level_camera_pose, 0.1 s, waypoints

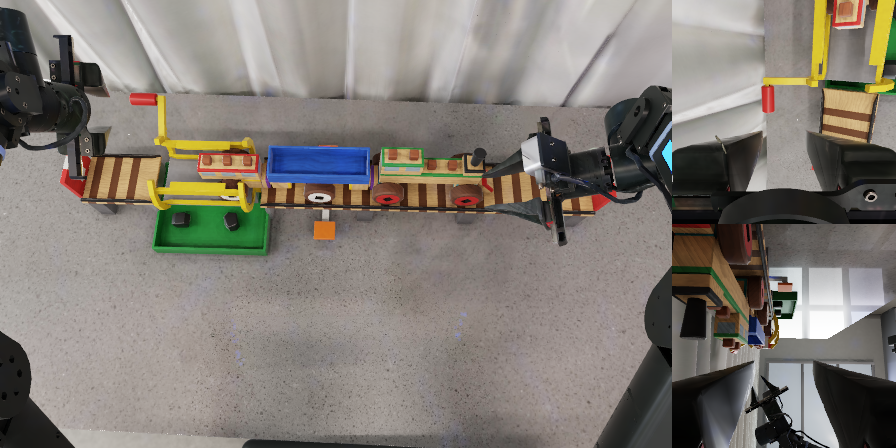R 210 630 268, -86 51 2, -1 1 -100, 46. L -325 588 371, 4 87 50, -3 50 -87, 39. Camera 845, -1 94 33, 100 1 0
R552658317414551502499501400046 L419647343504587550497550413039

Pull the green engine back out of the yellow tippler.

R552657317413550502498501400047 L419647343503587549497549413040
